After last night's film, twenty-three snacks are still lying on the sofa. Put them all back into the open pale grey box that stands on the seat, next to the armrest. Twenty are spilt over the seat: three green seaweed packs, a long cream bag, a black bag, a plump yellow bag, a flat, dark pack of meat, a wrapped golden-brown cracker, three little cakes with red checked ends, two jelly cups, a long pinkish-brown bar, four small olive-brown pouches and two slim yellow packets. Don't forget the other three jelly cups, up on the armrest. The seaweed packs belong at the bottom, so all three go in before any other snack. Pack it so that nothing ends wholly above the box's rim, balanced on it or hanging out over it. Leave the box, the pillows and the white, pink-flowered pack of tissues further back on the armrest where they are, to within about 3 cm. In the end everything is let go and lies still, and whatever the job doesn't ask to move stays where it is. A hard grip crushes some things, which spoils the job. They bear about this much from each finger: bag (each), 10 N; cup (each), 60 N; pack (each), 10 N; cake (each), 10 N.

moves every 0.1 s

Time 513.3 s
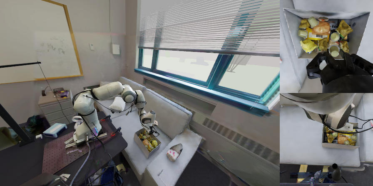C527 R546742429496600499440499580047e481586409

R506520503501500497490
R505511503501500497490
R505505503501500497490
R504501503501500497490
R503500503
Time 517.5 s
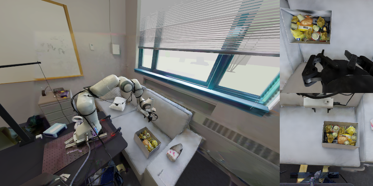C527 R541716461492600495440499580082e472569423

R503496507497501501500
R504499503
R504500501
R504501500
R504501501
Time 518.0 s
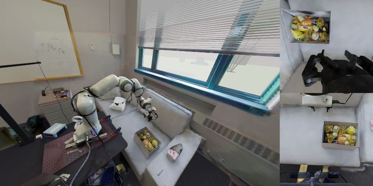C527 R541715461491599494440500580082e471569424

R504501502
R503502503
R502504503
R501505502
R500505501
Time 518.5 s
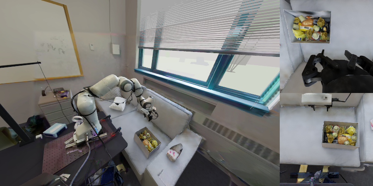C527 R541715462491599492440501580082e471569425

R500503500
hold
hold
hold
hold
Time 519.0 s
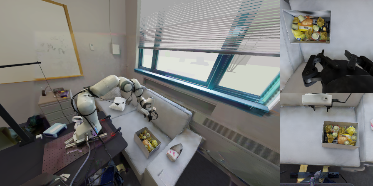C527 R541716462491599493441501581082e471570426

hold
hold
hold
hold
hold
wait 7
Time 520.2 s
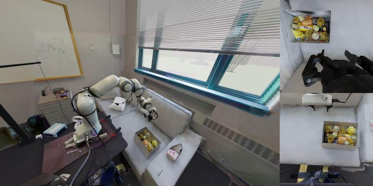C527 R541716462491599493441501580082e471570426

done
